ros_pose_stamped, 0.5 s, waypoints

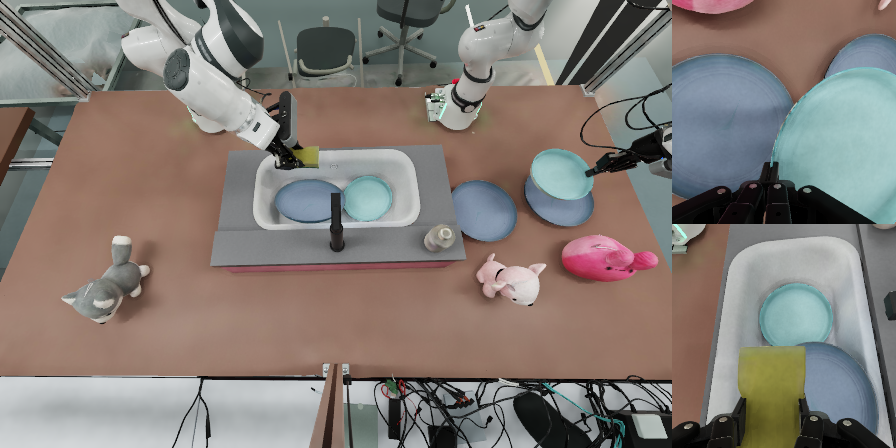R 399 -88 314, -9 47 -88, 100 4 -8, 44. L 390 823 199, -1 -34 -94, 2 -94 34, 3. Camera 826 24 937, -34 -2 -94, 0 100 -2
right_pose: {position: {x: 0.3986, y: -0.0884, z: 0.3136}, orientation: {x: -0.678, y: -0.692, z: -0.140, w: 0.205}}
right_gripper: {position: 0.0436}
left_pose: {position: {x: 0.3895, y: 0.8228, z: 0.1987}, orientation: {x: 0.985, y: 0.008, z: -0.005, w: 0.171}}
left_gripper: {position: 0.0029}

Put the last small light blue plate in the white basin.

right_pose: {position: {x: 0.3984, y: -0.0882, z: 0.3136}, orientation: {x: -0.678, y: -0.692, z: -0.140, w: 0.205}}
right_gripper: {position: 0.0047}
left_pose: {position: {x: 0.3884, y: 0.8198, z: 0.2054}, orientation: {x: 0.985, y: 0.006, z: 0.000, w: 0.174}}
left_gripper: {position: 0.0000}
